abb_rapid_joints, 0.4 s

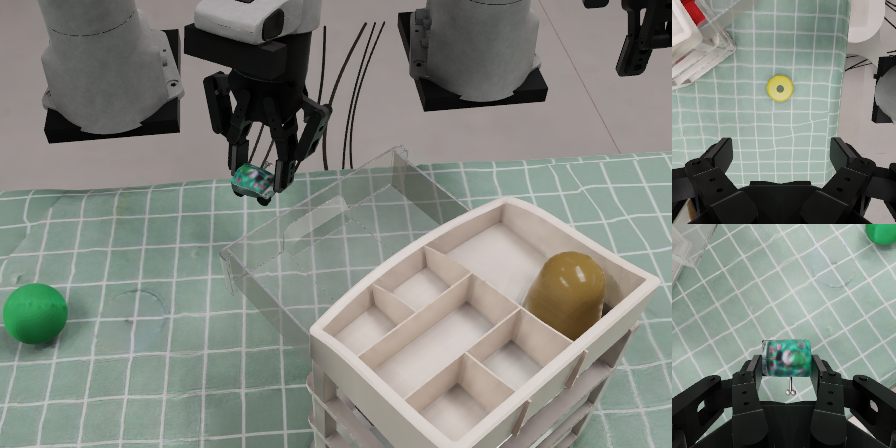R joints 45 -19 -6 -171 -46 152 70, 266 -62 123, 29 -16 -94, -56 -82 -3, 42. L joints 0 -40 -1 -154 1 112 46, 321 248 300, -5 3 -100, -100 3 5, 85. Camera 843 -58 689, -65 8 -75, 13 99 0
T_ROB_R: MoveAbsJ [45.2,-19.3,-6.3,-171.2,-46.1,151.6,69.9], vmax, fine, tool0;
T_ROB_R: g_MoveTo 42.0;
T_ROB_L: MoveAbsJ [-0.1,-39.7,-1.0,-154.3,0.9,112.1,45.5], vmax, fine, tool0;
T_ROB_L: g_MoveTo 85.0;

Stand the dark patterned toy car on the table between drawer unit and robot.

T_ROB_R: MoveAbsJ [41.8,-0.6,-4.7,-164.1,-57.9,157.9,87.7], vmax, fine, tool0;
T_ROB_R: g_MoveTo 20.8;
